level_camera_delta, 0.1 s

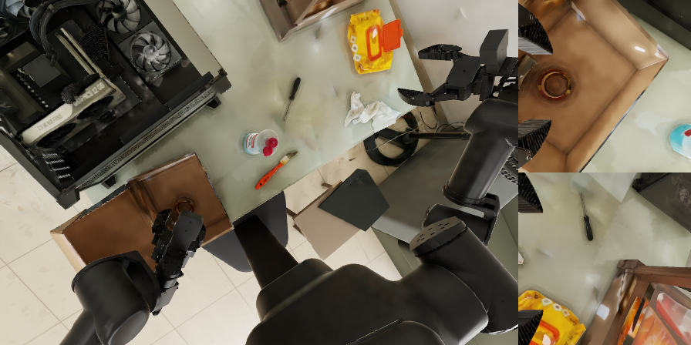R 538 608 190, -48 83 28, 52 1 86, 105. L -36 740 -201, 13 96 26, 90 -1 -43, 76. Camera 870, 23 97 -10, 97 -24 0

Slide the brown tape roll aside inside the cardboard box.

L499513503500498500499
